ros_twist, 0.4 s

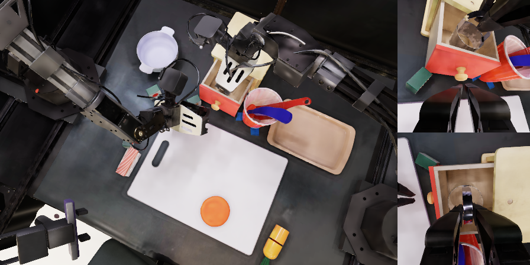R 170 39 128, 3 22 -97, 99 -11 0, 11. L 79 58 85, 68 -43 -59, -10 -86 50, 2. Camera -118 -12 717, 21 10 -97, 42 -91 0

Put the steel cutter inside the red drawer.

right_twist: {linear: {x: 0.001, y: 0.000, z: -0.022}, angular: {x: 0.00, y: 0.00, z: 0.00}}
right_gripper: {position: 0.000}
left_twist: {linear: {x: 0.000, y: 0.000, z: 0.000}, angular: {x: 0.00, y: 0.00, z: 0.00}}
left_gripper: {position: 0.002}
